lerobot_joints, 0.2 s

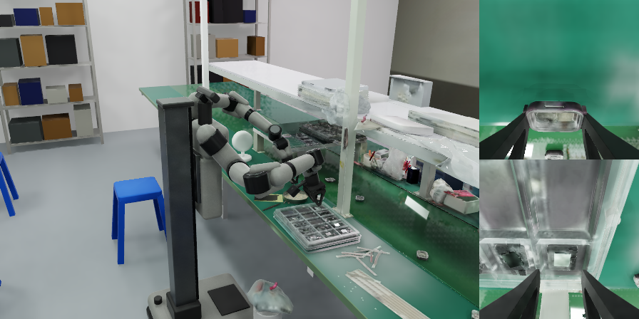R joints 51 99 78 -126 -13 -61 -69, 402 -302 68, 26 -4 -96, 11 99 -1, 36. L joints -78 31 -87 -101 -43 -17 -57, 473 2 39, 32 -2 -95, 5 100 0, 46. Torso joints 492. Base. Camera -541 -1611 830, 39 86 -34, 91 -41 0
{"right_j1.pos": 50.9, "right_j2.pos": 99.3, "right_j3.pos": 78.4, "right_j4.pos": -125.7, "right_j5.pos": -13.3, "right_j6.pos": -60.7, "right_j7.pos": -68.8, "right_grip.pos": 40, "left_j1.pos": -78.1, "left_j2.pos": 31.0, "left_j3.pos": -86.7, "left_j4.pos": -100.5, "left_j5.pos": -43.1, "left_j6.pos": -17.4, "left_j7.pos": -56.7, "left_grip.pos": 51, "t1.pos": 492.3, "forward.pos": 0.0, "left.pos": 0.0, "turn_left.pos": 0.0}

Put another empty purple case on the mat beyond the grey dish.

{"right_j1.pos": 48.5, "right_j2.pos": 98.7, "right_j3.pos": 77.7, "right_j4.pos": -126.2, "right_j5.pos": -14.3, "right_j6.pos": -60.1, "right_j7.pos": -67.7, "right_grip.pos": 40, "left_j1.pos": -76.5, "left_j2.pos": 26.0, "left_j3.pos": -84.3, "left_j4.pos": -94.6, "left_j5.pos": -42.2, "left_j6.pos": -18.6, "left_j7.pos": -58.3, "left_grip.pos": 39, "t1.pos": 492.3, "forward.pos": 0.0, "left.pos": 0.0, "turn_left.pos": 0.0}
